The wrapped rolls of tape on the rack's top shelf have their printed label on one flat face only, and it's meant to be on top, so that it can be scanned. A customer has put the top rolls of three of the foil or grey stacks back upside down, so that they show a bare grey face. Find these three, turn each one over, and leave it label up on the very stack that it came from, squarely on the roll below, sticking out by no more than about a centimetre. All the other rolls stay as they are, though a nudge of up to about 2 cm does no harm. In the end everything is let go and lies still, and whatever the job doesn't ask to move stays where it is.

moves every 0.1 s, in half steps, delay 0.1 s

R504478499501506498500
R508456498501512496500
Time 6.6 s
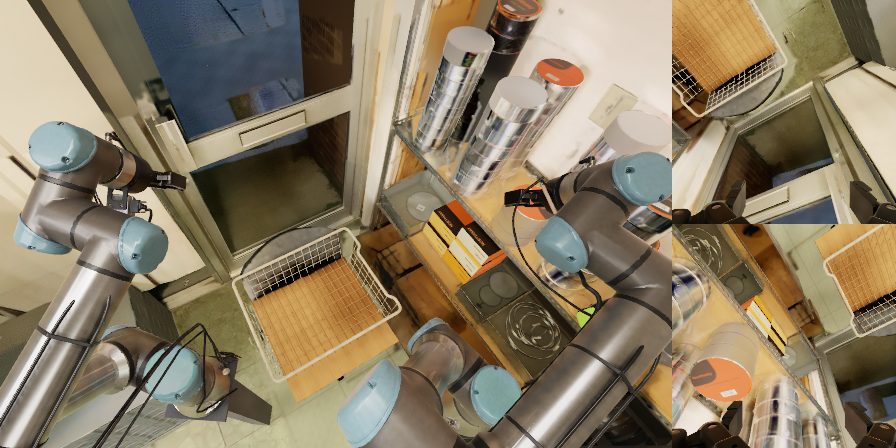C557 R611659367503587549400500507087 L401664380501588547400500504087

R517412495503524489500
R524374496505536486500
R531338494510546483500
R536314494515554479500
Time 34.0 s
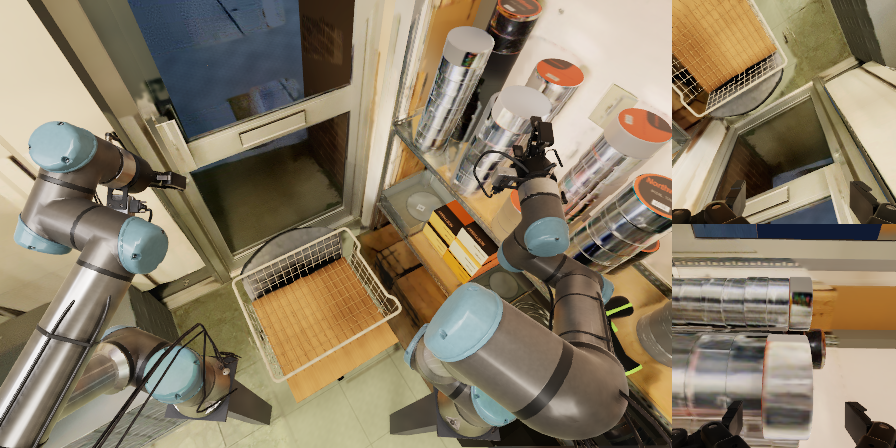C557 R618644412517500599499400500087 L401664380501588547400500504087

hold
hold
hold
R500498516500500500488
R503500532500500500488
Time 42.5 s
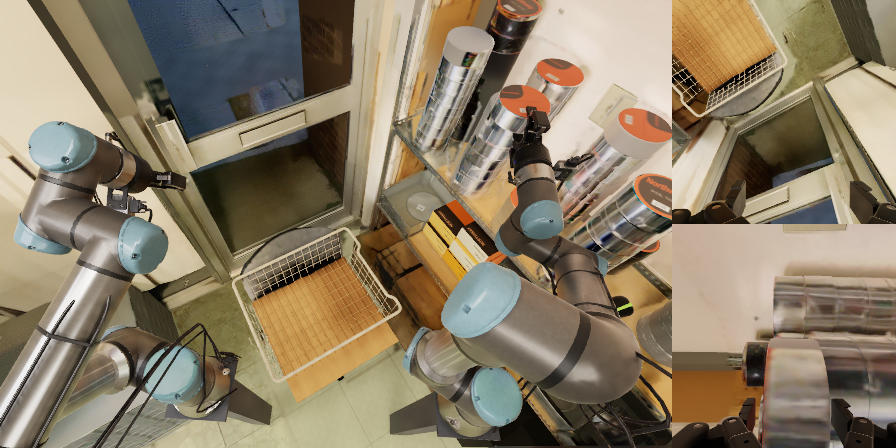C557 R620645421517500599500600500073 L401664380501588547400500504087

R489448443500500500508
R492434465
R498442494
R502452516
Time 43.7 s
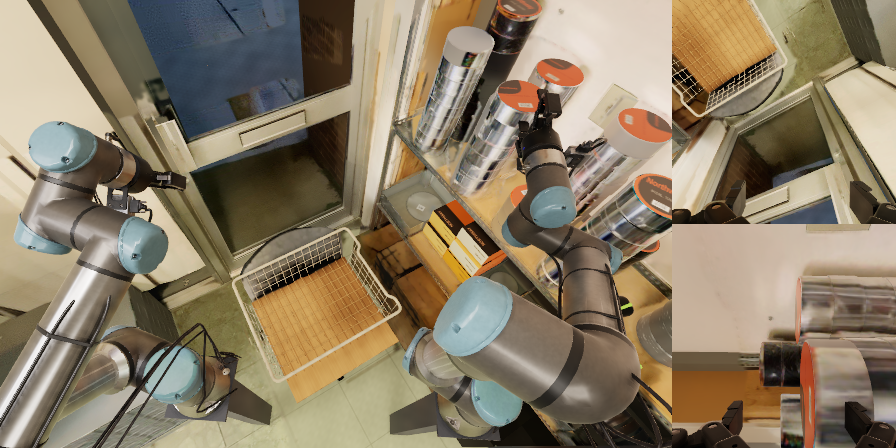C557 R620634423517500599500600500087 L401664380501588547400500504087

R505490540
R504492528
R500494516
R500496508
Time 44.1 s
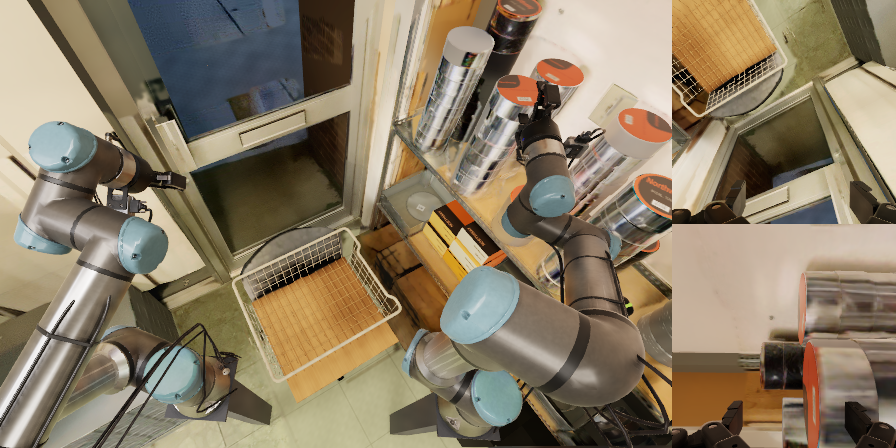C557 R621633429517500599500600500087 L401664380501588547400500504087

R499496504
hold
hold
hold
hold
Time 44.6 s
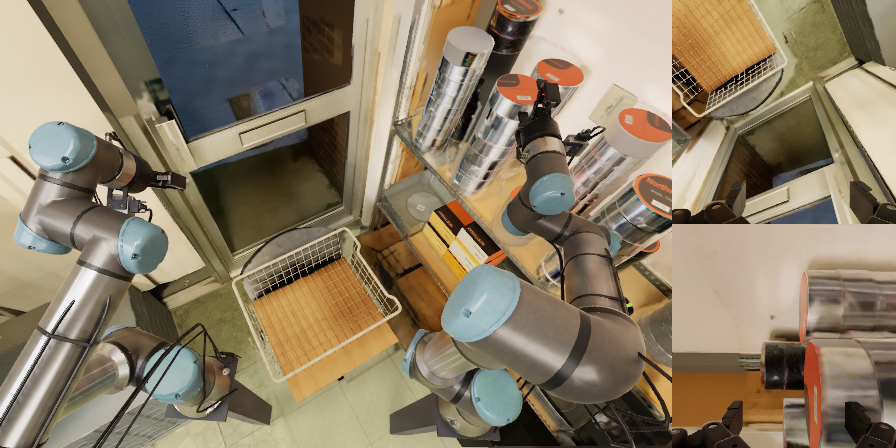C557 R621632429517500599500600500087 L401664380501588547400500504087

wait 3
R497486482
R494470464
R492436448
R489408437501500504500
R486410450501502512500
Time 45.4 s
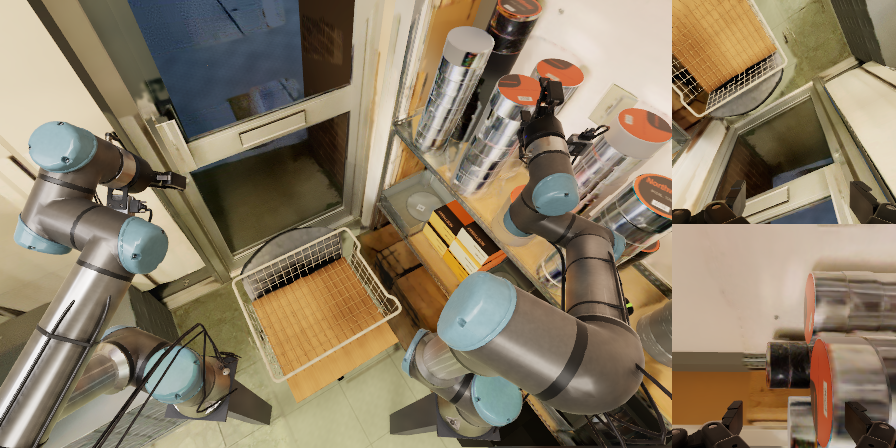C557 R620629426517500599500600500087 L401664380501588547400500504087

R482420464502504522500
R474446488505508542500
R470468510506510561500
R460484529512514582500
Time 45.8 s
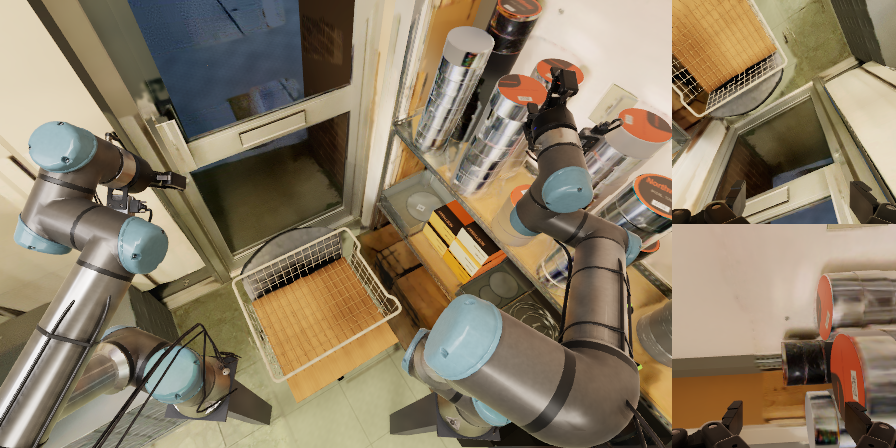C557 R618619422518501598491600501087 L401664380501588547400500504087

R453492542514518598500
R448500552517520609500
R445502556519522617500
R442504559522526618500
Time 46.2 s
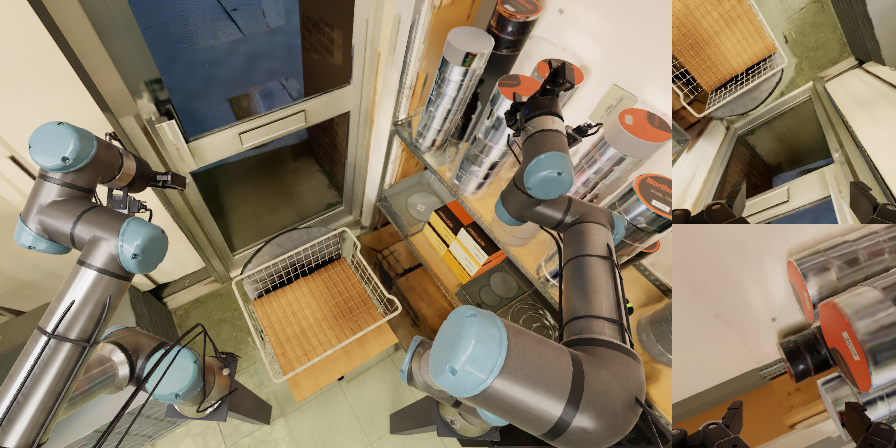C557 R613618426524503597455589508087 L401664380501588547400500504087

R442506559524528620500
R440506560528530619500
R440506560530530618500
R438506562534532617500
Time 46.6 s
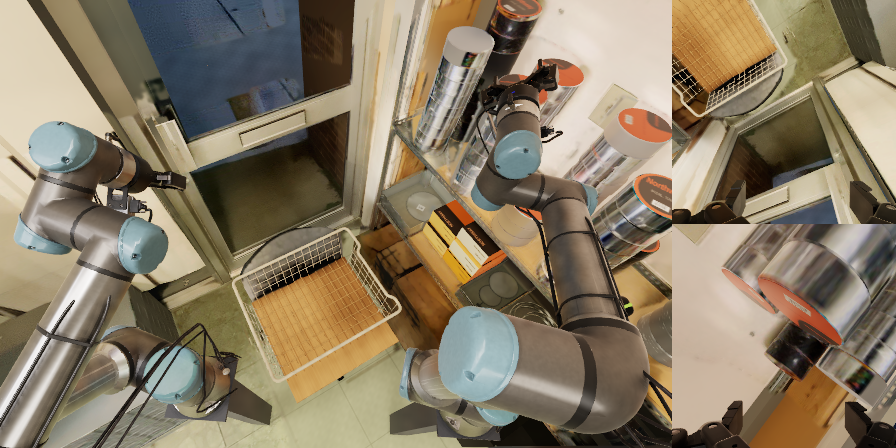C557 R606618434533509594417550525087 L401664380501588547400500504087

R438506562536534617500
R438504562540536616500
R438504562541536613500
R437504565545538612500
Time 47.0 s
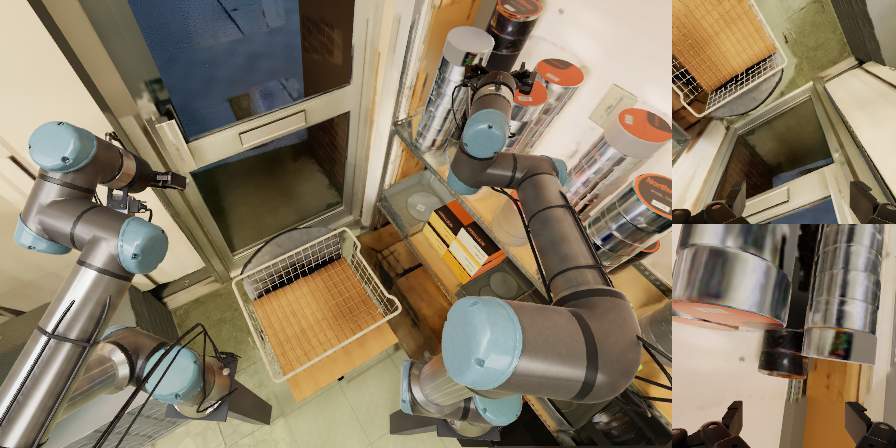C557 R599619441540512591408507539087 L401664380501588547400500504087

R437506565546540610500
R435506565550540609500
R435506565554542606500
R435506565558542605500
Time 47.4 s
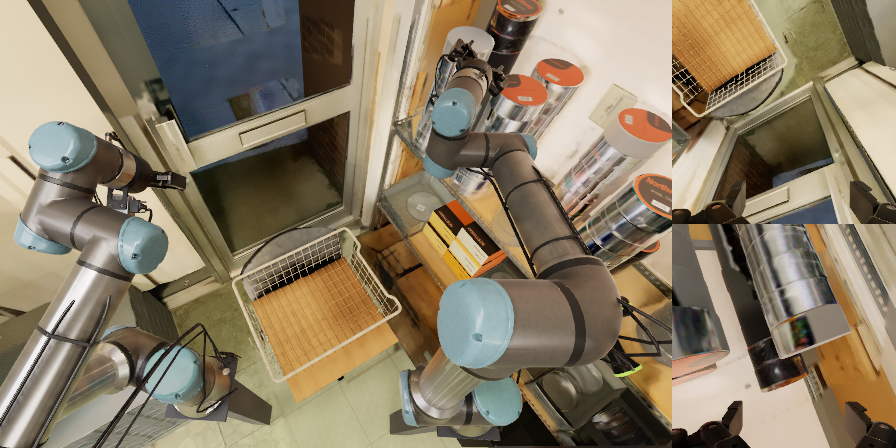C557 R592619449548516586424458550087 L401664380501588547400500504087

R435506565561544602500
R435506565564544599500
R433504566568544598500
R436504563566542590500
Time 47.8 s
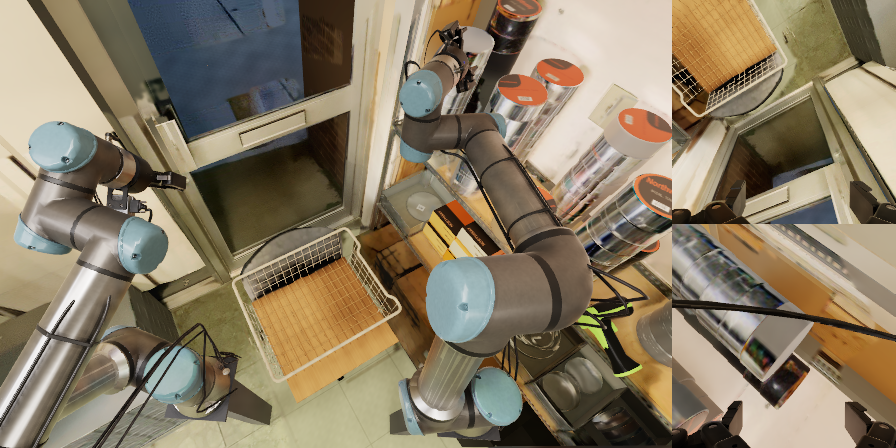C557 R584620457556518581460420545087 L401664380501588547400500504087

R440504560566540583500
R450504551556534568500
R460504542546528554500
R472504528530518535500
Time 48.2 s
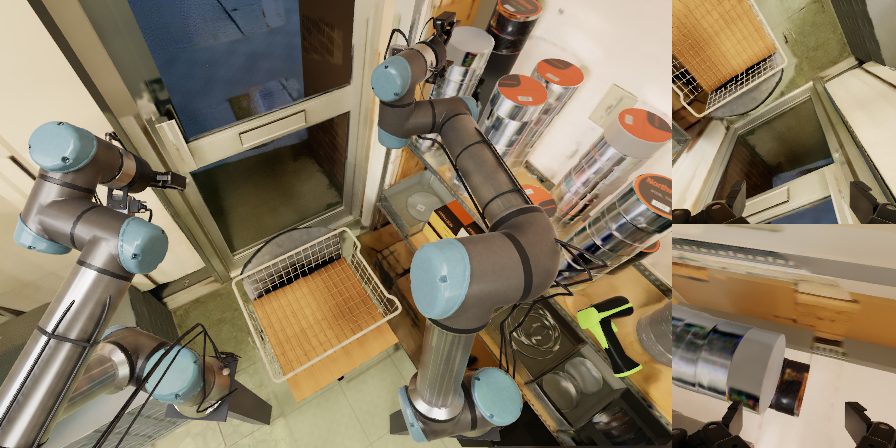C557 R577620464563518576498403524087 L401664380501588547400500504087

R484504517518512522500
R490504509511506511500
R495502505506502507500
hold
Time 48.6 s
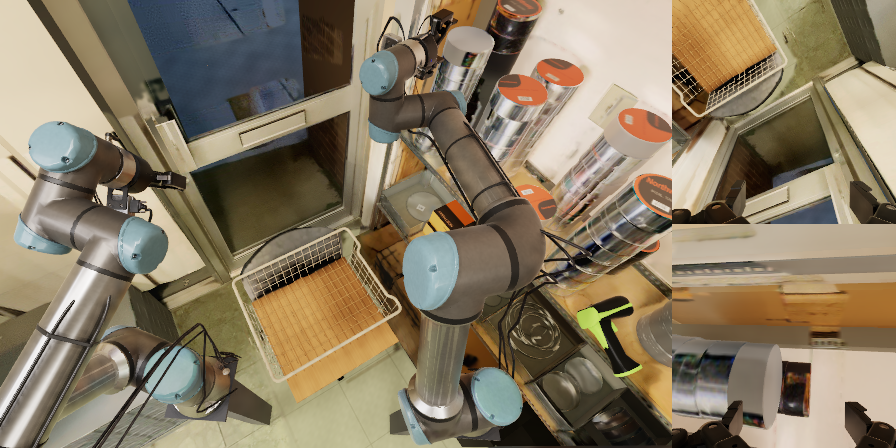C557 R575620466566517573511402514087 L401664380501588547400500504087

hold
hold
hold
hold
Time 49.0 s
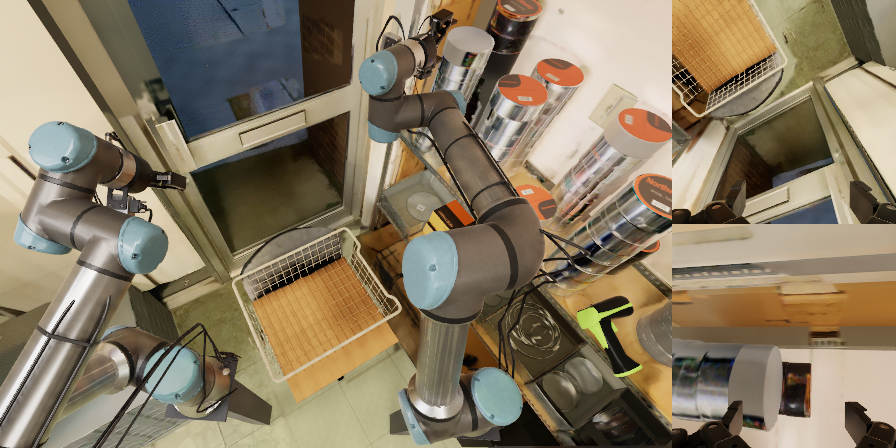C557 R574620467565517574512402513087 L401664380501588547400500504087

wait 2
R503504520
R507506542
R512510584
R516516618
R521520646
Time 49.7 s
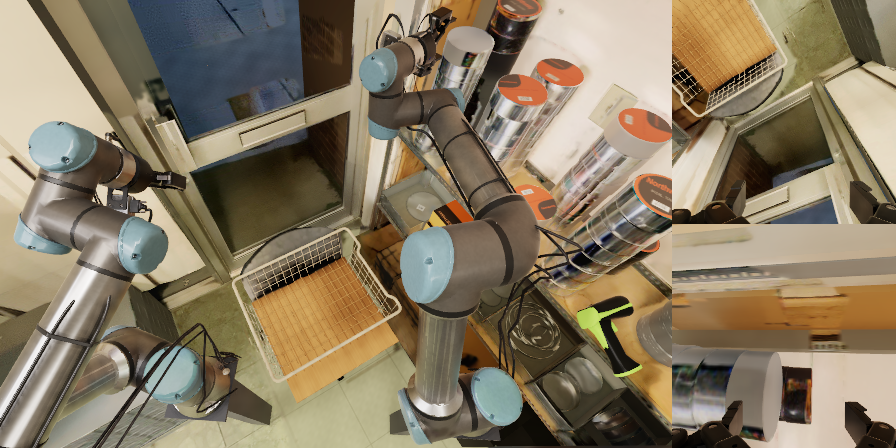C557 R575621472565517574512402513087 L401664380501588547400500504087

R526522663
R536522656
R546522645
R555520620
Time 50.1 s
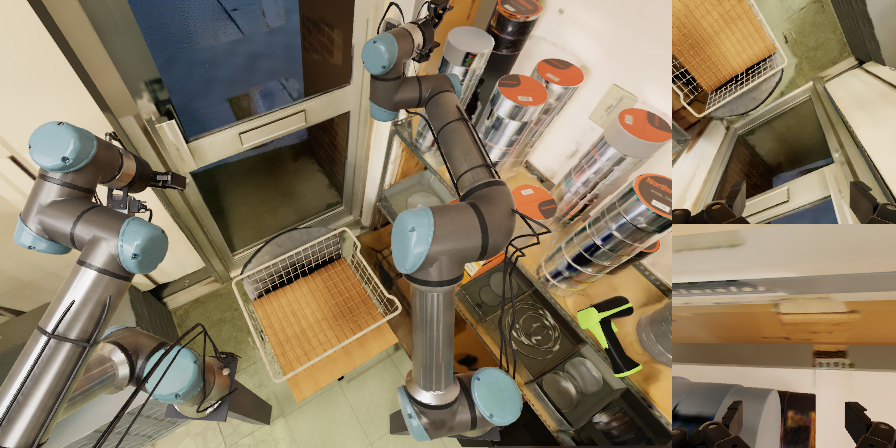C557 R577623490565517574512402513087 L401664380501588547400500504087

R562520597
R561514556
R560510523
R558506492
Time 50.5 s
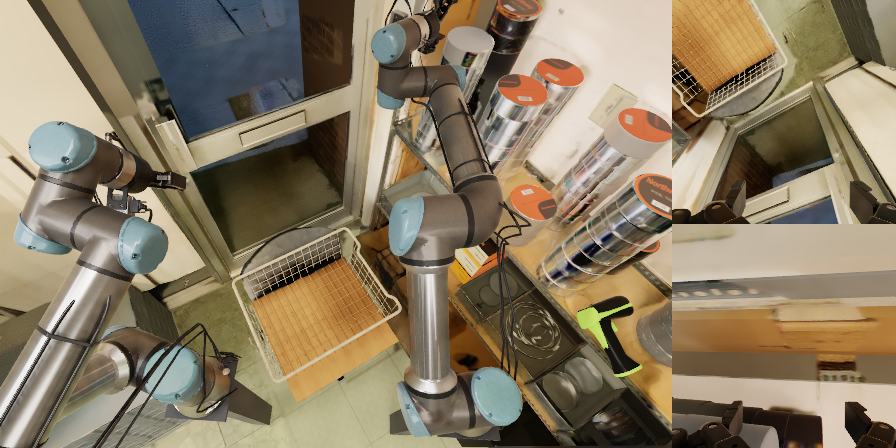C557 R584625502565517574512402513087 L401664380501588547400500504087

R555504475
R552498463
R551496459
R539496467
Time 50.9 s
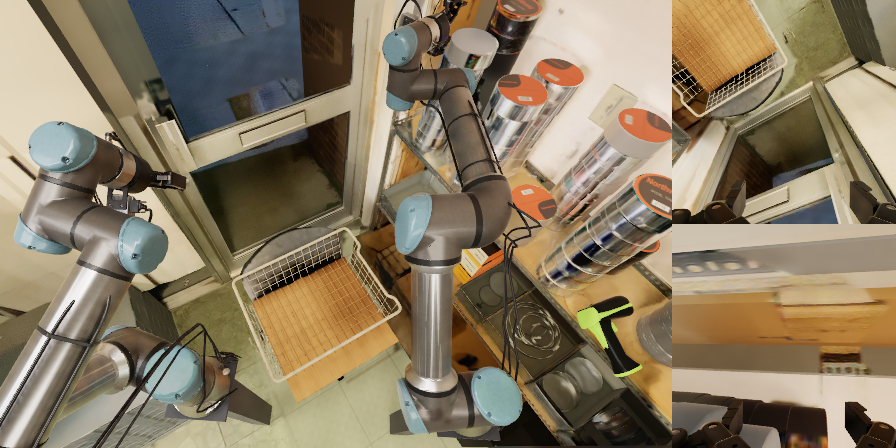C557 R591626501565518574512402513087 L401664380501588547400500504087

R527496476
R506488490
R488478503
R475482490
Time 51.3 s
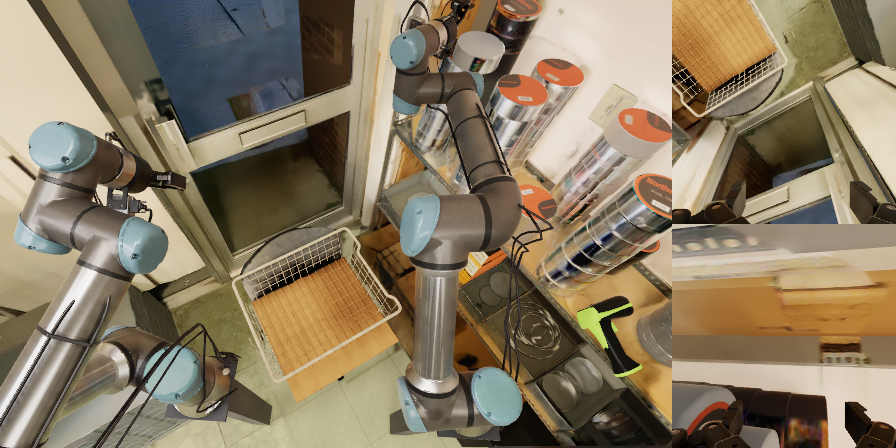C557 R594626498565518574512402513087 L401664380501588547400500504087

R465490472
R448510438
R437520405
R443526375503502497500
